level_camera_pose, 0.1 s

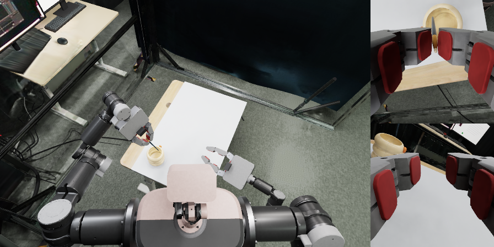R 123 1139 533, -77 17 61, 48 -46 75, 41. L -195 1103 587, 24 97 6, -68 21 -71, 15. Camera 1324, 1 84 54, 100 -1 0
R531785383423517561548454575041 L451776397524597506432521429015

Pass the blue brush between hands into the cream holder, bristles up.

R533785383423517561548454575039 L448775397520598506431519430015
